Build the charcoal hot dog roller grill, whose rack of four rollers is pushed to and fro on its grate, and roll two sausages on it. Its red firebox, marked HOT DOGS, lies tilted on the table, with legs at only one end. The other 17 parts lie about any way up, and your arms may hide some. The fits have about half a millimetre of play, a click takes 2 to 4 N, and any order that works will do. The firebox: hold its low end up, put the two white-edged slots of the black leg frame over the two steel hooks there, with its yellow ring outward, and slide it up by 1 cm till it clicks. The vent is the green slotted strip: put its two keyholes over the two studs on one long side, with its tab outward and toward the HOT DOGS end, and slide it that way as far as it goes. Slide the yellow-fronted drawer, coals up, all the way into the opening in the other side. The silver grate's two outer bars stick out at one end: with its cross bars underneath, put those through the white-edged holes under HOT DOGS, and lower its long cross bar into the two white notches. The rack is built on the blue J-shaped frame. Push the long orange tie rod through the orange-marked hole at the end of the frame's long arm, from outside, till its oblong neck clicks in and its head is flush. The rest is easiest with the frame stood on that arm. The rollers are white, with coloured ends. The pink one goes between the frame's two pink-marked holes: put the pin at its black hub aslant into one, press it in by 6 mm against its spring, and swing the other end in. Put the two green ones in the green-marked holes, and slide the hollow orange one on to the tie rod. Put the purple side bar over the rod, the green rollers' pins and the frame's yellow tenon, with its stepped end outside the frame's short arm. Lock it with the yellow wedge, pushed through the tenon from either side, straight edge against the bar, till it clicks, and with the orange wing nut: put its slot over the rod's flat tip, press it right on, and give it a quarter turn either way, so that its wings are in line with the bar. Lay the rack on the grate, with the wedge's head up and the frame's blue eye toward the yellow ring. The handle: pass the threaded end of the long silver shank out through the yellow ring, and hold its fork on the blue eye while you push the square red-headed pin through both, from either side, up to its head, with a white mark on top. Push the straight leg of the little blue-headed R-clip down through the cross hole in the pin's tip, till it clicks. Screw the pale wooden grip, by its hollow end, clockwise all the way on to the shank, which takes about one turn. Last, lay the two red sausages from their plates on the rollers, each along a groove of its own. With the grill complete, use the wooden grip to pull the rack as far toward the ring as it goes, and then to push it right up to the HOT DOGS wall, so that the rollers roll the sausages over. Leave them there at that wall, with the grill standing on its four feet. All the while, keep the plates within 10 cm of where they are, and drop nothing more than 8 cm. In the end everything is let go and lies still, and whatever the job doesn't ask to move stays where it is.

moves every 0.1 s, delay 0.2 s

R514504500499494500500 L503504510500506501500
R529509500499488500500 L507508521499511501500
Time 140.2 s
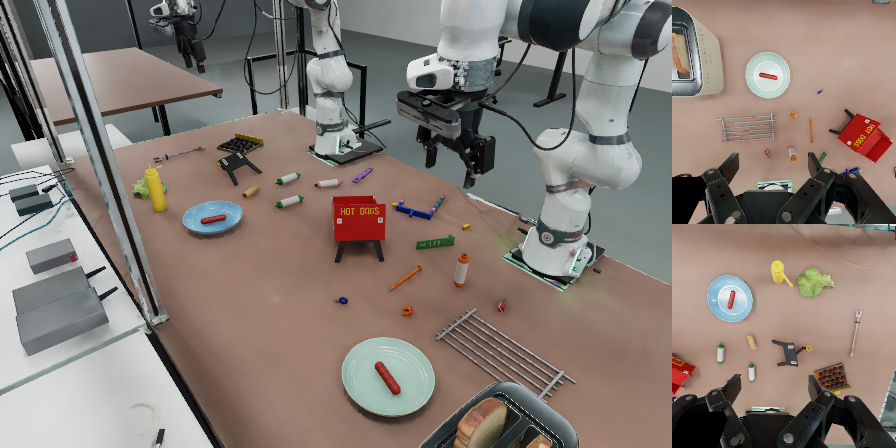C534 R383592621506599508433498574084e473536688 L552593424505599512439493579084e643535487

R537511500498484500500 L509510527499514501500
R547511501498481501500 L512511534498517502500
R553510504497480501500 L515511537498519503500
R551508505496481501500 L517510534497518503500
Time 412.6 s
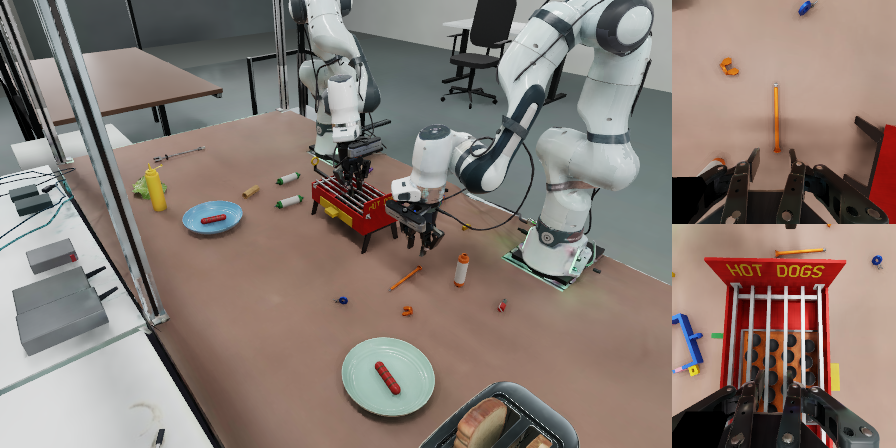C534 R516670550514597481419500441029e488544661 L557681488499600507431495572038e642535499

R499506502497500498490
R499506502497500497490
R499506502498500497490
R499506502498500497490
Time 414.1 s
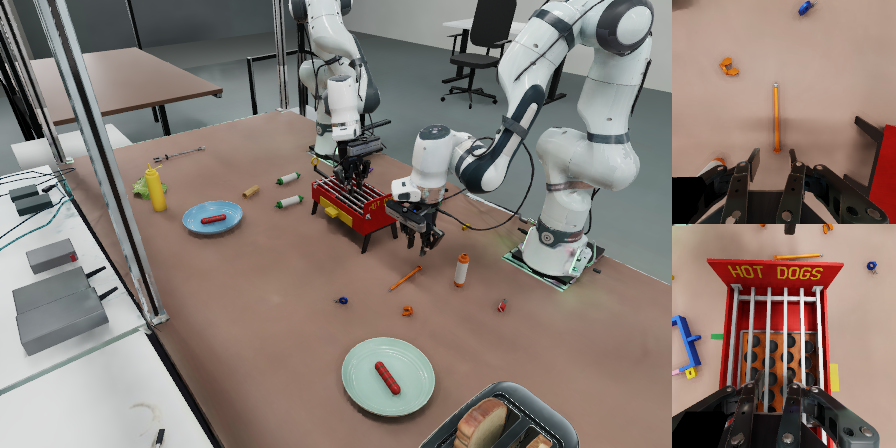C534 R516670550514596477419498441029e488543662 L557681488499600507431495572038e642535499

R499508502
R497508502
R495508503
R495508505
R495508508
R498508507
R500508507
R500508504
R499508502
R497508502
R495508503
R497508503
R499508503
R499508503
R499508503
R499508503
R499508503
R499508503
R499508503
R499508503
R499508503
R497509505498500496490
R496510507496500496490
R498510506496500496490
R501510506497500496490
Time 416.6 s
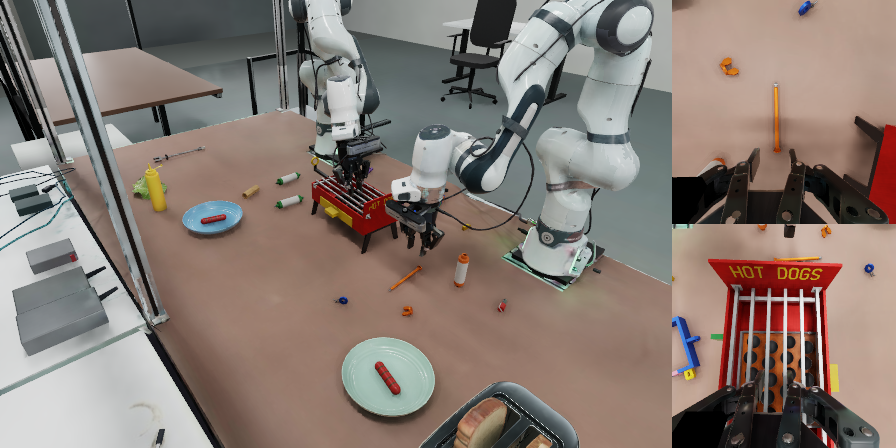C534 R516670550515596475419497441029e487543662 L557681488499600507431495572038e642535499

R500510504499500497490
R500510501500500497490
R497510502500500497490
R495510502500500497490
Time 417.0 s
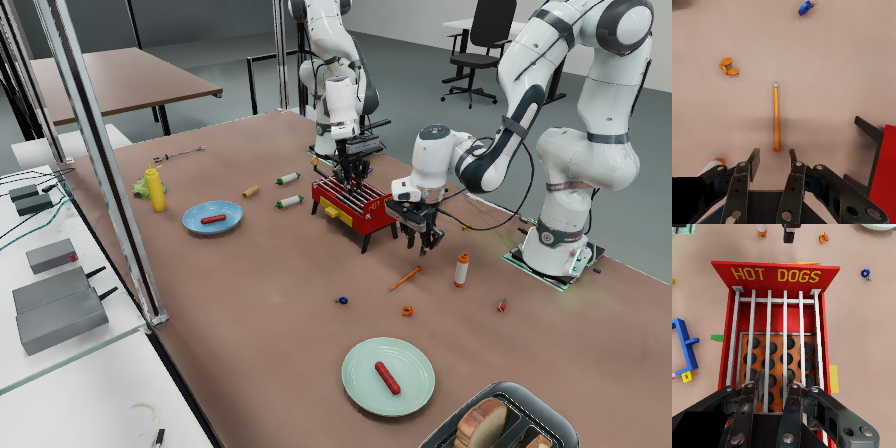C534 R516670550516595472419496441029e487543663 L557681488499600507431495572038e642535499

R495510505500500497490
R496510507500500497490
R498510507500500497490
R501510506
R500510504
R500510501
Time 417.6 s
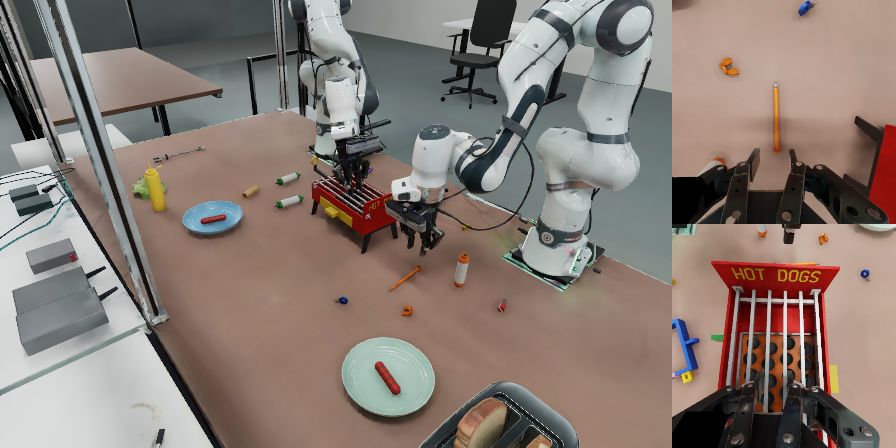C534 R516670550516594471419496441029e487543663 L557681488499600507431495572038e642535499

R497510502
R495510502
R497510502
R499510503
R499510503
R499510503
R499510503
R499510503
R499510503
R499510503
R499510503
R499510503
R498511504498500496490
R496512506495500495490
R499512506495500495490
R501512506497500496490
R500512504500501497490
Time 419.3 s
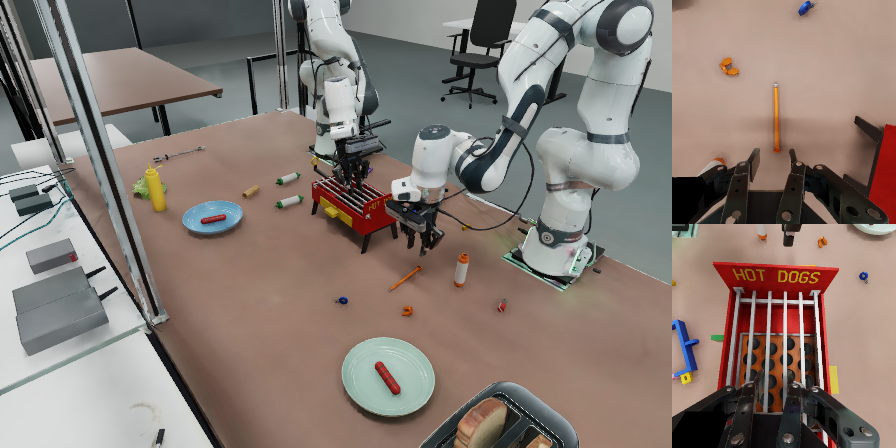C534 R516670550517593469419495441029e487543663 L557681488499600507431495572038e642535499

R500512501501501497490
R498512502501500497490
R495512502501500497490
R496512505501500497490
R496512507501500497490
R498512507501500497490
R501512506501500497490
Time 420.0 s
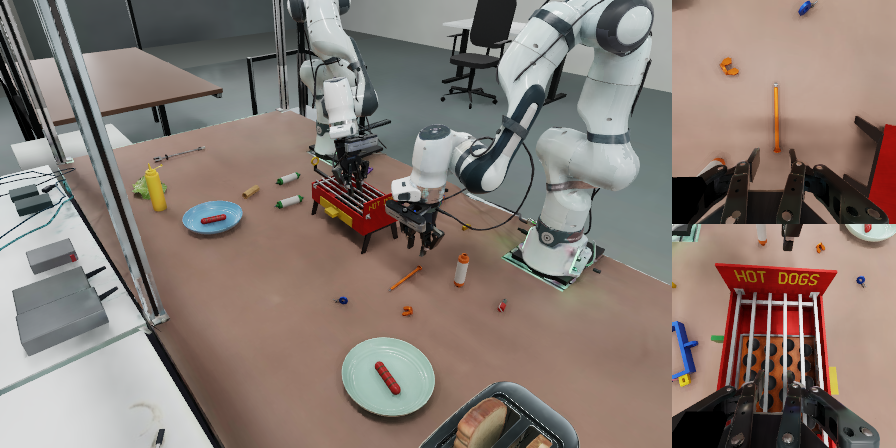C534 R516670550518593466419494441029e486543663 L557681488499600507431495572038e642535499

R500510503
R500509501
R497509501
R495509502
R497509502
R499509502
R499509502
R499509502
R499509502
R499509502
R499509502
R499509502
R499509502
R499509502
R499505501501500499490
R500500500500500500490
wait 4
R500500500500500500514
R500500500500500500507
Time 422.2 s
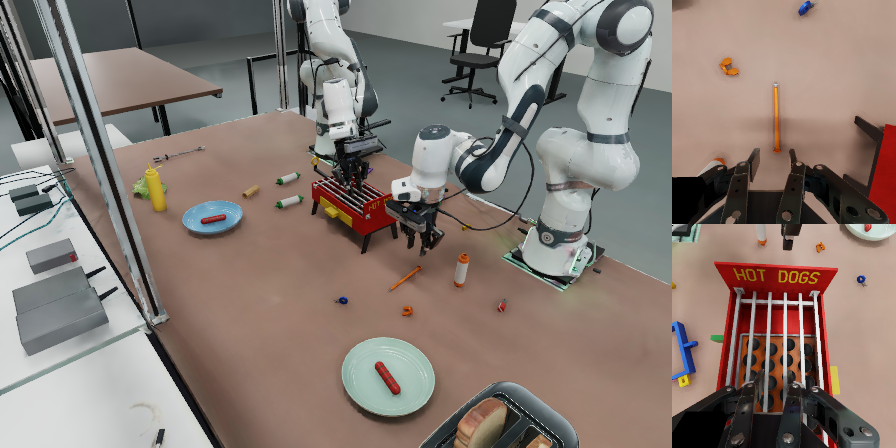C534 R517671550518592466419495442029e486543663 L557681488499600507431495572038e642535499

R500500500500500500507
hold
hold
hold
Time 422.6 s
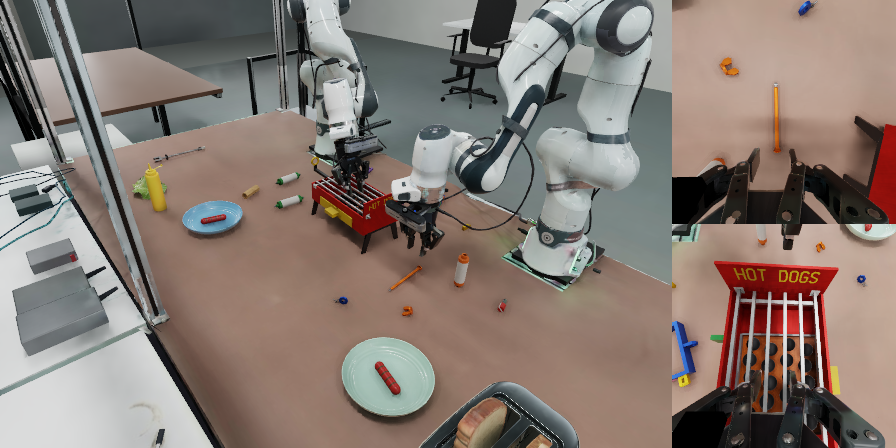C534 R517671550518592466419495442037e486543663 L557681488499600507431495572038e642535499

R500500500
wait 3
R498491503 L500503501
R496481507 L499505501
R495471510 L499506501
R493462513 L499508501
R491455516 L498508501
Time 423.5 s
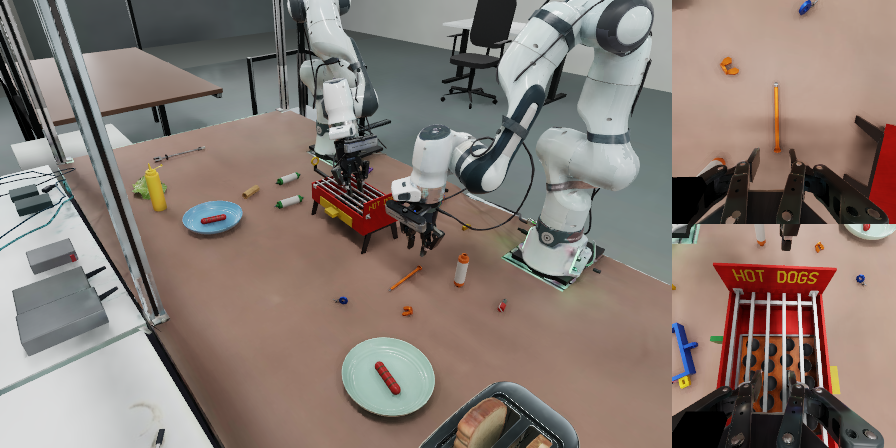C534 R517670550519592466418495443036e487542664 L557681488500600507431495572038e642535499

R490452518501498503500 L498509501
R491454518502498503500 L498509501
R493458517502498503500 L497508501
R495465516502499503500 L497508501
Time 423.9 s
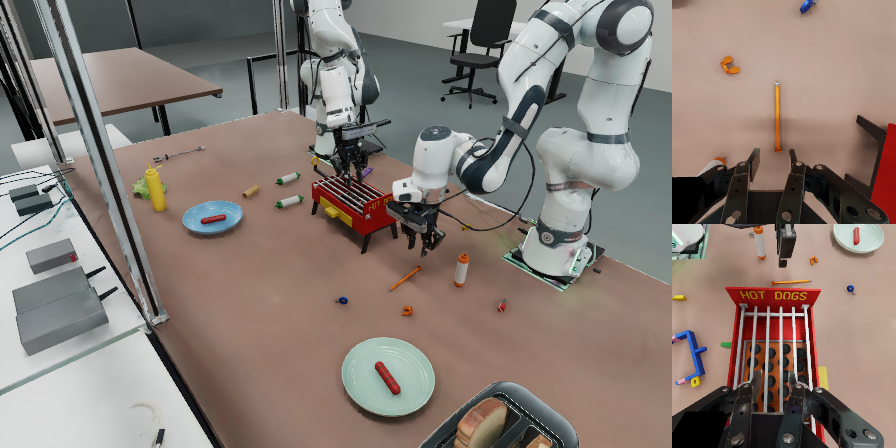C534 R516659550520592465418496443036e489539671 L558681488499600507431495572038e642535499

R496471513 L496507502
R497477512 L496507502
R497481510 L496507502
R497483510 L496507501
